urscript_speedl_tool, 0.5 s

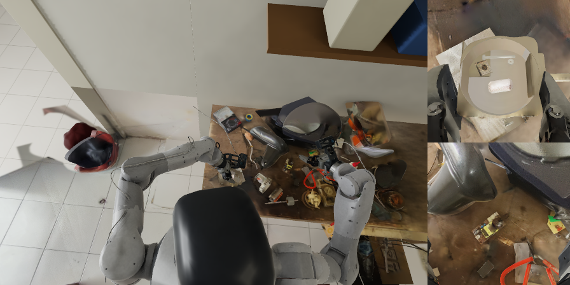R 462 924 417, -31 56 77, 93 1 36, 126. L 127 1088 351, 61 75 -26, -21 -17 -96, 75. Camera 1152, 2 90 44, 100 -2 0

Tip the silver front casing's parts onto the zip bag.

speedl(in_tool([0.000, 0.000, 0.000, 0.00, 0.00, 0.00]), a=5) # right
rq_move(0) # right
speedl(in_tool([0.003, 0.001, 0.000, 0.10, -0.15, -1.39]), a=5) # left
rq_move(138) # left
